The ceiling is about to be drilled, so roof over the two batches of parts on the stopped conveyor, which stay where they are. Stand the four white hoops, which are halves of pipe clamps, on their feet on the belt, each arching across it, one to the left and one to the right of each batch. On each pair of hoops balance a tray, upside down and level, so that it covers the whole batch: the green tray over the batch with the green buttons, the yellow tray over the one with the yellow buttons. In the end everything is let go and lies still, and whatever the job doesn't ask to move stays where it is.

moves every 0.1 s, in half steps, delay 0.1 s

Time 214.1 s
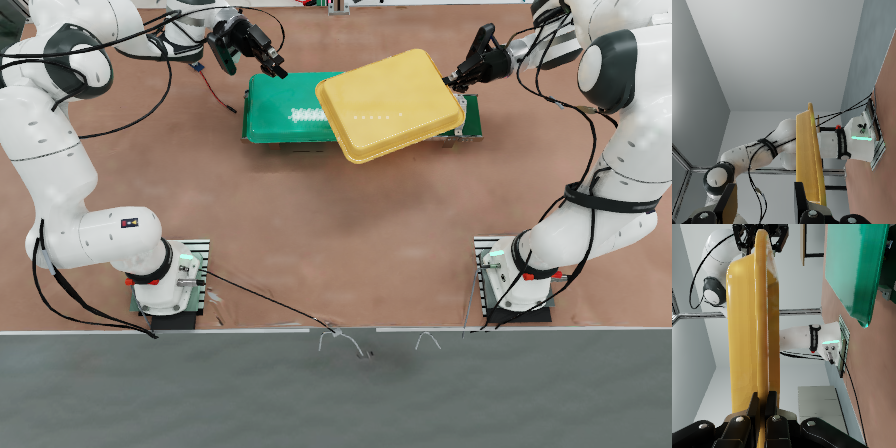C573 R573696408406497465498600497008e628613352 L466682408569490429507599493044e370632365

R579550512506518501492
R581550512506518501492
R579548512506518501492
R581548512504518502492
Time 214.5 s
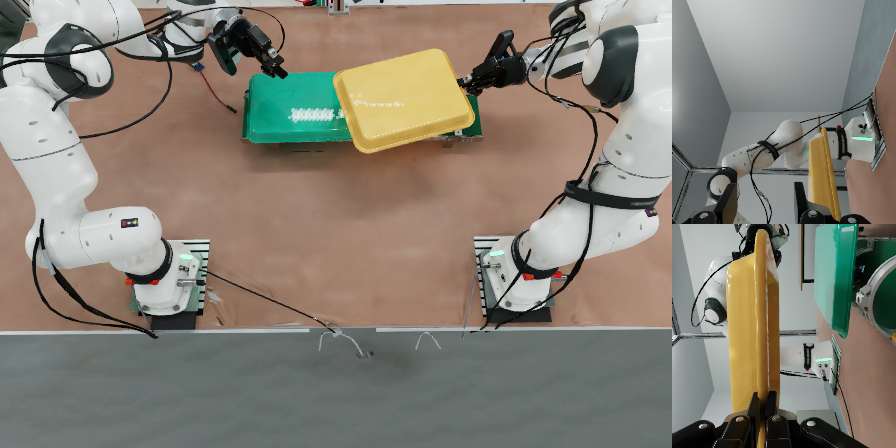C573 R584702411403498475499600497008e632615355 L466682408569490429508599493044e370633366

R581548512504518502492
R577544512504518502492
R577546512506518505492
R577548514506518505492
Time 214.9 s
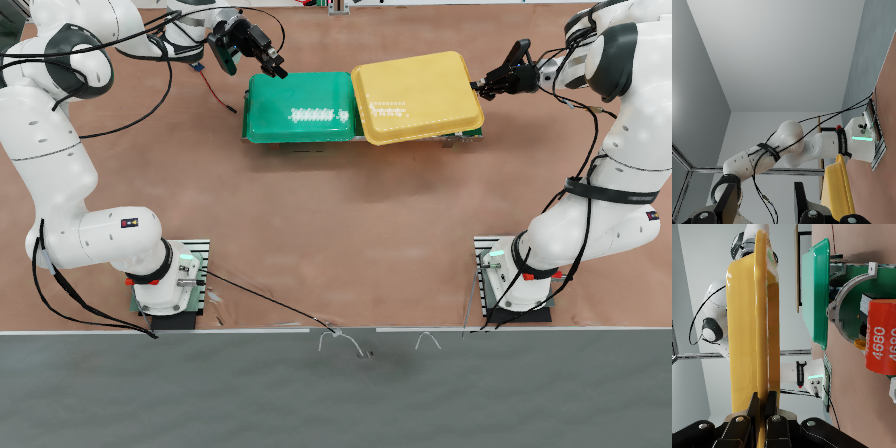C573 R596710415401499486499600497008e636619359 L466682408569490429508599493044e370633366

R571546513506518505492
R563558513506518505492
R553564512506518505492
R538560506506516505492
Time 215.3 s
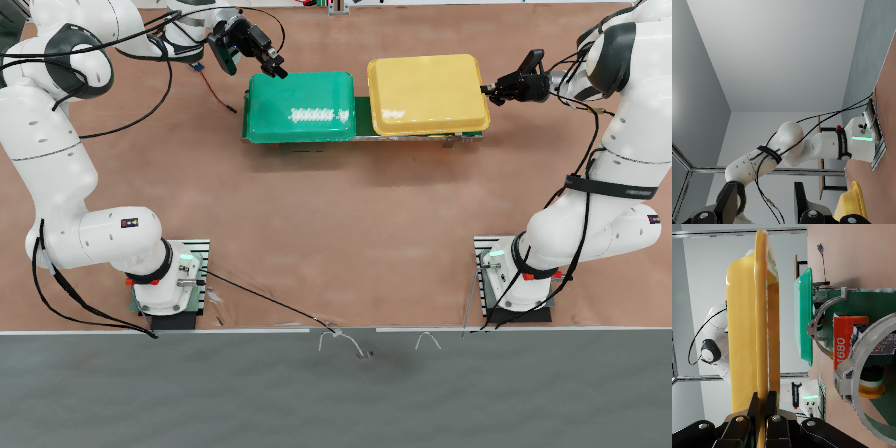C573 R606718417400498498498600497008e640623362 L466682408569490429508599493044e370633366

R522560500506508505492
R510554497506502503492
R502546496506498503492
R500536498506498503492
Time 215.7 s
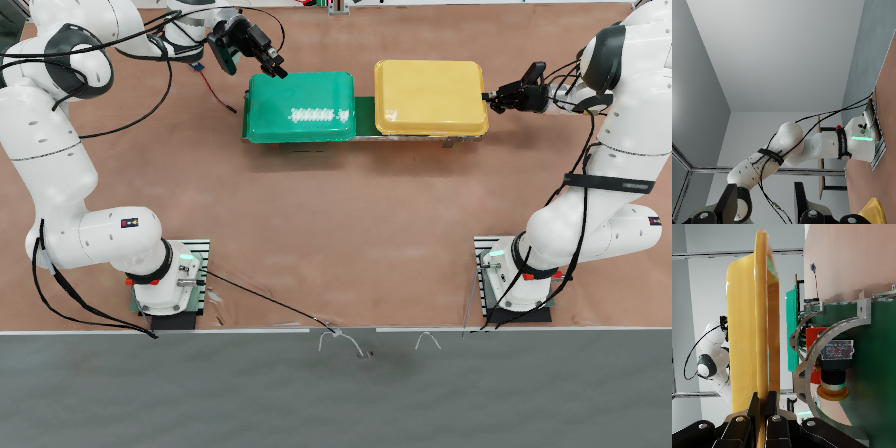C573 R609727418400498503498600497008e641628367 L466682408569490429508599493044e370633365

R500522498506498503492
R502516498508498503492
R504510496508498503492
R504508496508498503492
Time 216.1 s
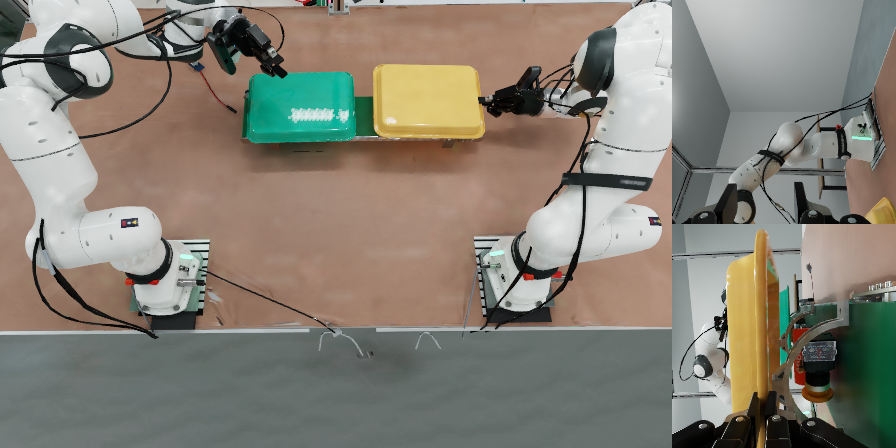C573 R608730418400498503497600497008e641631369 L466682408569490429507600494044e369632365

R504508496506498503492
R504512496506498503492
R502516496506498503492
R502520496506498503492
